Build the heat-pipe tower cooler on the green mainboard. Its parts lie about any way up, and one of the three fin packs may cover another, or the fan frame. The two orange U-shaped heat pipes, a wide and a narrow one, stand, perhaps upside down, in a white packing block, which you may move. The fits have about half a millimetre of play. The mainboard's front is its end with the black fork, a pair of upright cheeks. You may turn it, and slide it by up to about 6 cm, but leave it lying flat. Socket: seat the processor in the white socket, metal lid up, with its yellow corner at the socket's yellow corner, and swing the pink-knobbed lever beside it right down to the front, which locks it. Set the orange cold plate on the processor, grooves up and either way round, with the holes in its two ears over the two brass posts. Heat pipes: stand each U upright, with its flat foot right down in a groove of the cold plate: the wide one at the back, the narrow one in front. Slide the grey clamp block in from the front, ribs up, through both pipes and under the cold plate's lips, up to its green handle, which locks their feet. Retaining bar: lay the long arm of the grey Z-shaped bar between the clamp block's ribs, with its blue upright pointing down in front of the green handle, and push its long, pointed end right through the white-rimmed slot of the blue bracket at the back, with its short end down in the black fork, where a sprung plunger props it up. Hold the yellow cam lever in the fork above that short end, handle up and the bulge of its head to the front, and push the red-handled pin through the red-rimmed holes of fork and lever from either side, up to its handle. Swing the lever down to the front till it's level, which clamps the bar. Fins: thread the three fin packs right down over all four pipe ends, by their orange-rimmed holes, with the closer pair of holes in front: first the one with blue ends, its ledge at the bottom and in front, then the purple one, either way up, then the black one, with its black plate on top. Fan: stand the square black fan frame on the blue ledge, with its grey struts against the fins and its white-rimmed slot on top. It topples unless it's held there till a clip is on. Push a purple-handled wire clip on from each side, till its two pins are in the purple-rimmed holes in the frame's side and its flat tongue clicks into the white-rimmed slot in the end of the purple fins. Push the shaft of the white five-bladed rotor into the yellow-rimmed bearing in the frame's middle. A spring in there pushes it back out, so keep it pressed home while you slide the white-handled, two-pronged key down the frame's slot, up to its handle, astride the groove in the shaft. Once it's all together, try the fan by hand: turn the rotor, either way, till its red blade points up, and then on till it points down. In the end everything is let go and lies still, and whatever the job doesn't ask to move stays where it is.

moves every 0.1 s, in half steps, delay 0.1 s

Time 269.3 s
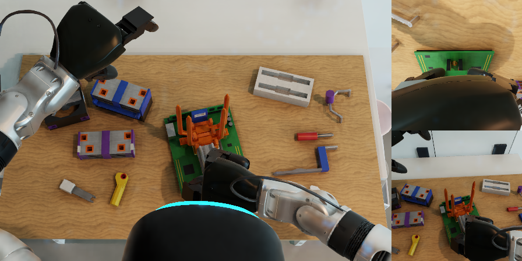C568 R505702314488588546403499476029e564661270 L475658349543582539564442550078e428636285

R500500513
R498498514
R497498512
R496498508
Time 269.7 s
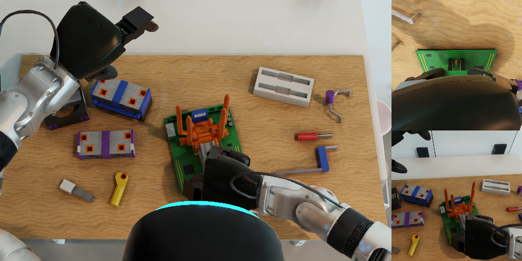C568 R505702315488588546403500476029e563661271 L475658349543582539564442550078e428636285

R498498507
R498498504
R498496504
R498496504
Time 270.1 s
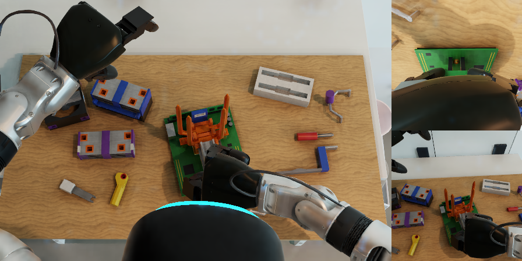C568 R505702316488588546403499476029e563661271 L475658349543582539564442550079e428636285

R498496504
R498498501
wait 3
R498498507
R496498514
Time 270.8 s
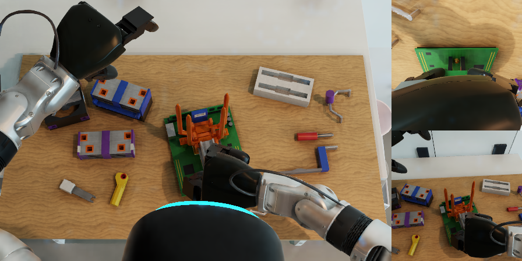C568 R505702316488588546403500476029e563661272 L475658349543582539564442550079e428636285

R495500519
R497502518
R498500520
R497500518
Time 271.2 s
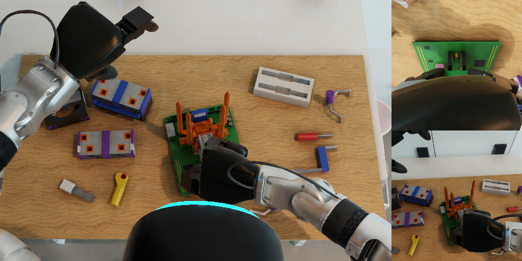C568 R504702319488588547403500476029e561660274 L475658349543582539564442550079e428636285

R497500518
R497500518
R495500519
R496498521
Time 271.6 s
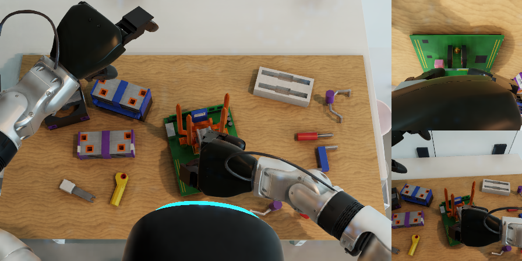C568 R503702322488588546403500476029e559660276 L475658349543582539564442550079e428636285

R497498522
R497498518
R498498514
R498498514
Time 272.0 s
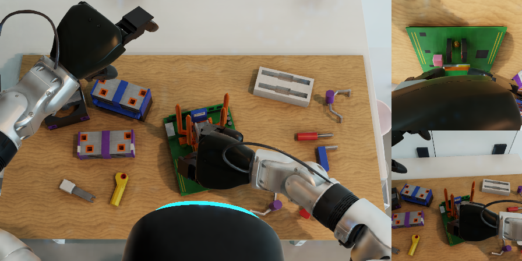C568 R503702325488588546403500476029e558660278 L475658349543582539564442550079e428636285

R497498515
R498500514
R500498510
R501498507
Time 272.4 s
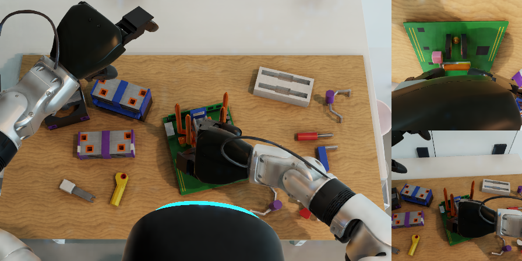C568 R502702327488588546403499475029e556660279 L475658349543582539564442550079e428636285

R502498506
R502498506
R501498504
R501498504
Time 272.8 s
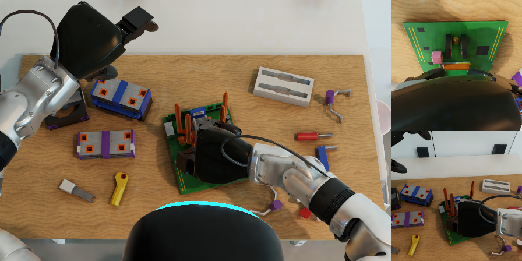C568 R502702327488588546403499475029e556660279 L475658349543582539564442550079e428636285

R501498504
hold
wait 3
R501500502500502500524
R500500500500502500524
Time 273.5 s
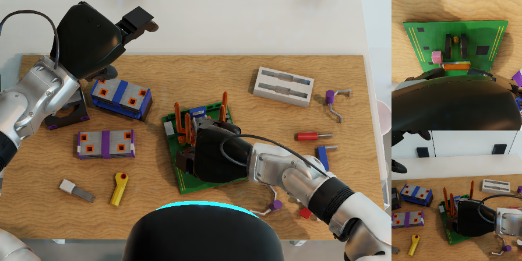C568 R502702327488588546403499476029e556660279 L475658349543582539564442550079e428636285

R500500500500502500519
R499502498500500500512
R501494494500500500509
R501488489500500500508
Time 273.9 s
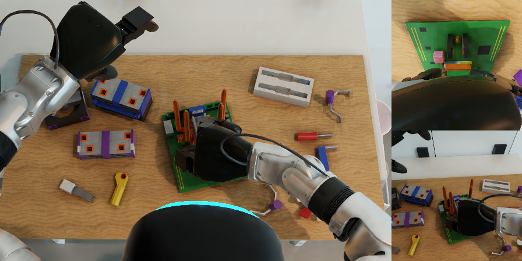C568 R502702328489588547403500477039e557659279 L475658349543582539564442550079e428636285

R501476482500500500507
R503476475497498500506
R505476471494496499506
R505476471494496499505
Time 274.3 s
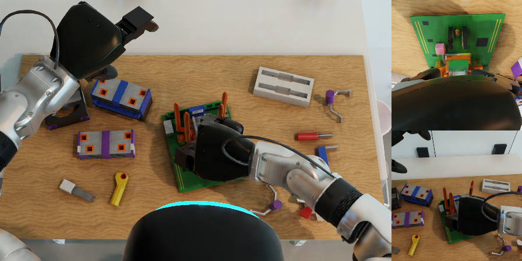C568 R502695326488586549403499478041e559658278 L475658349543582539564442550079e428636285

R504488476494498499505
R501500482496498498505
R501508489496498498505
R504510489495498497505
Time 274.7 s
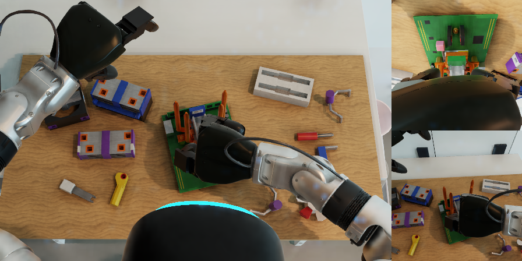C568 R502692325487586549403499477042e561657278 L475658349543582539564442550079e428636285

R505512491495498497505
R505510491
R504508492
R502506493
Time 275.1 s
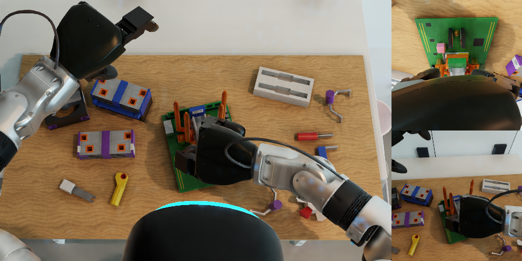C568 R503693324488587547403499477042e561657277 L475658349543582539564442550079e428636285

R500504497
hold
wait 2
R502488496
R502476493
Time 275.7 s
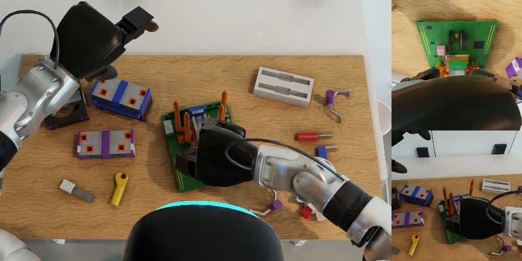C568 R503694323489588546403500477042e562657278 L475658349543582539564442550079e428636285

R498474488488500497500
R497480487473500496500
R497496487464498493505
R500508487458498492505
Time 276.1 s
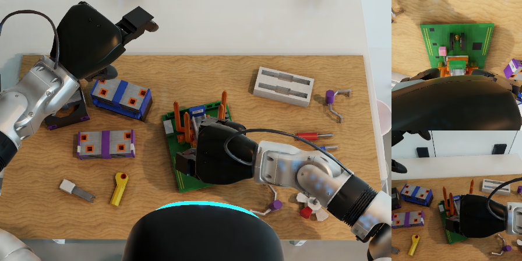C568 R503690321491593535403500476042e562654280 L475658349543582539564442550079e428636285

R501520492458500490505
R500526490457500491505
R500532490463500492505
R501534494472500494505
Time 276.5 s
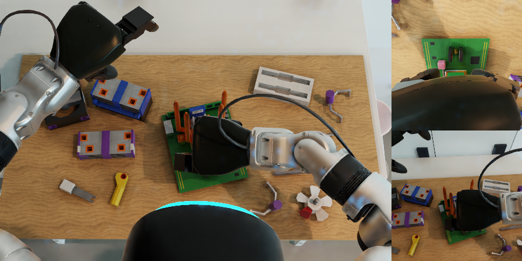C568 R503694319497599512403499476043e558653284 L475658349543582539564442550079e428636285

R502532496481500495505
R502524499486500496505
R500516500490500497500
R498512501
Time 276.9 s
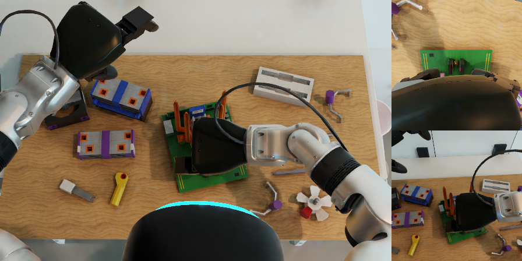C568 R504699318500600502403500476043e555653286 L475658349543582539564442550079e428636285

R497514502
R497514502
R498516504
R500512503
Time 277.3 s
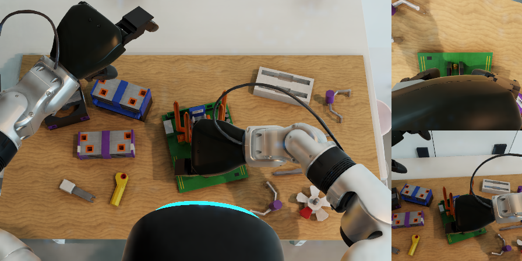C568 R503702318499600500403499476043e554653286 L475658349543582539564442550079e428636285

R500506503
hold
hold
hold
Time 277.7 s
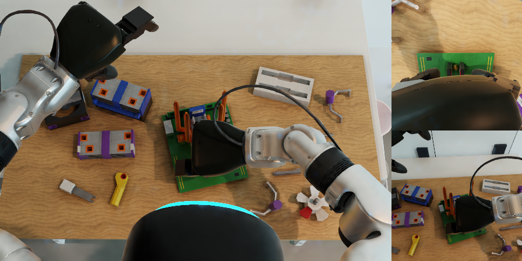C568 R503703318499600501403500476043e553654286 L475658349543582539564442550079e428636285

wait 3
R498506501
R498512501
R500510503
R501512502
R500514500
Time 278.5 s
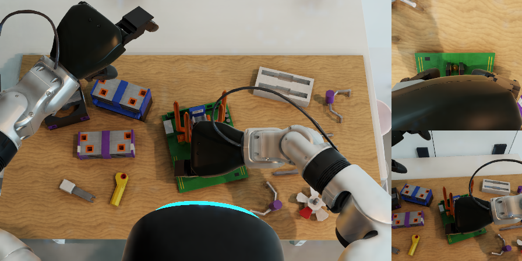C568 R503704319499600501403500476043e552654287 L475658349543582539564442550079e428636285

R500512500
R502508499499500498460
R502504499497500500460
R502502499498500501469
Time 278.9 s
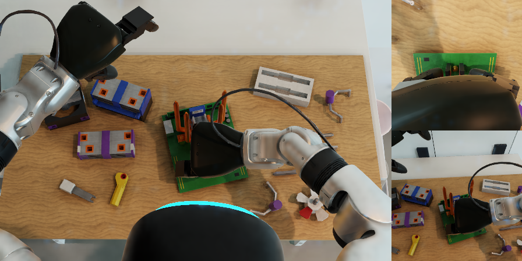C568 R503705319500600501403500476030e552654287 L475658349543582539564442550079e428636285

R499502498498500501481
R498500497500500500481
R499500498500500500481
hold
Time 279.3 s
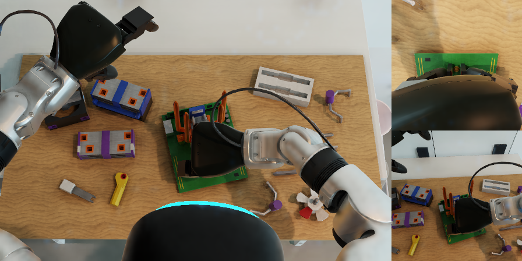C568 R503706319500600501403500476024e552654287 L475658349543582539564442550079e428636285

hold
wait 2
R497500490
R495500481
R493500475498502501490
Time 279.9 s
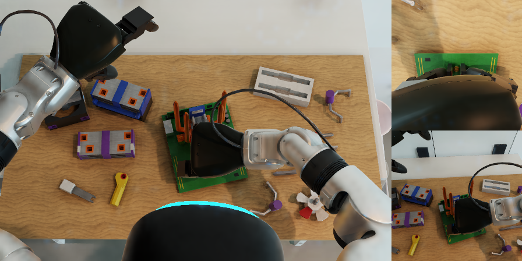C568 R503706319500600502403501478024e552655286 L475658349543582539564442550079e428636285

R493500472
R493500475
R493500475
R493500472
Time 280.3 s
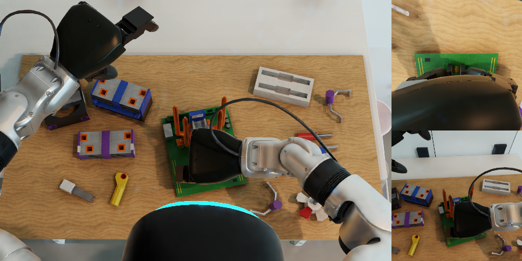C568 R503706317500600503402501479024e554656284 L475658349543582539564442550079e428636285

R493500472496498501490
R495500478
R496500485
R497500490
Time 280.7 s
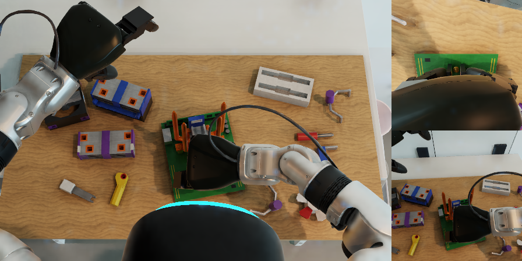C568 R502706314500600502402501480024e555657283 L475658349543582539564442550079e428636285

R497500490
R497500490
R497500490
R498500491
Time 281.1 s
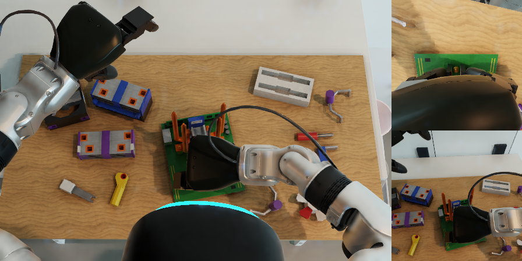C568 R502706314500600502402501480024e555657282 L475658349543582539564442550079e428636285

R499500493
R499500496
hold
hold
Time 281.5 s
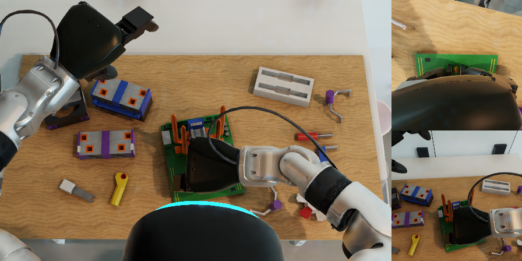C568 R502706313500600501402500479024e555657282 L475658349543582539564442550079e428636285

hold
R500502500500500500530
R500502500500500500530
R500502500500500500520
R505500509503504498515
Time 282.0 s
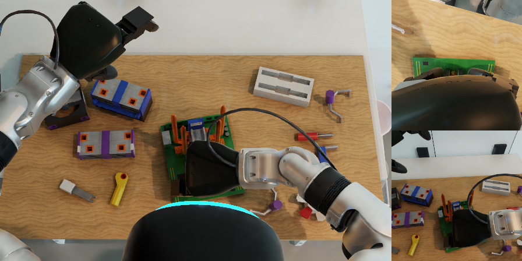C568 R501706311499600499403499476037e555658282 L475658349543582539564442550079e428636285

R505488509503504498510
R503476507503504498508
R501466504503502500507
R499462506501502502506
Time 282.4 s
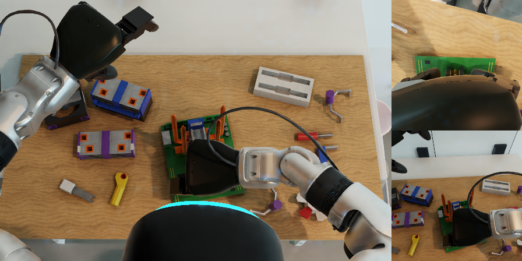C568 R502703311500600500403500478042e556657282 L475658349543582539564442550079e428636285

R501462507501502502505
R502462506501500502505
R501474504502500499505
R501484504502500499505
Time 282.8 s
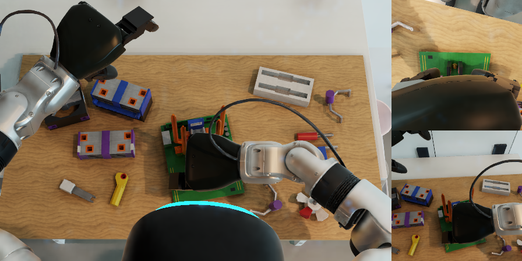C568 R501698311500600500403500478043e557655282 L475658349543582539564442550079e428636285

R502492506502502499505
R501494507503502500505
R502496506
R503496507
